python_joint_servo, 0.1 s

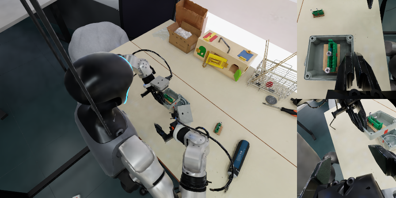R joints -9 -66 -24 -47 61 55 58, 170 -82 173, 11 86 -49, 99 -16 -5, 75. L joints -66 52 -33 -30 -54 69 -40, 233 -6 141, 3 -72 -69, -100 -4 -1, 4. Camera -55 -245 725, 36 41 -83, 75 -66 0
right.servo_j([-0.162, -1.145, -0.419, -0.815, 1.066, 0.957, 1.016])
right.gripper.move(0.075)
left.servo_j([-1.145, 0.907, -0.573, -0.529, -0.948, 1.205, -0.699])
left.gripper.move(0.004)

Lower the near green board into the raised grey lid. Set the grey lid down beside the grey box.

right.servo_j([-0.031, -1.141, -0.588, -0.815, 1.015, 0.924, 1.135])
right.gripper.move(0.080)
left.servo_j([-1.283, 0.587, -0.678, -0.275, -0.908, 1.317, -0.517])
left.gripper.move(0.000)
